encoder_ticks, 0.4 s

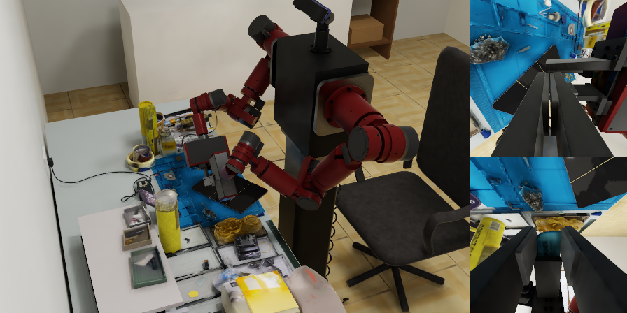R joints 136 -106 48 76 48 -82 -33, 369 -5 119, 0 71 -71, -100 1 1, 24. L joints -102 -122 123 -102 -16 102 -44, 370 24 133, 0 -71 -71, 0 -71 71, 1. Camera 834 1470 1276, -29 -77 -56, -94 35 0
3592,840,2597,2914,2599,1117,1672,24,891,656,3447,882,1865,3207,1551,1

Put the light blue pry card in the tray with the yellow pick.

3592,840,2597,2914,2599,1117,1672,58,891,657,3446,882,1866,3208,1551,0
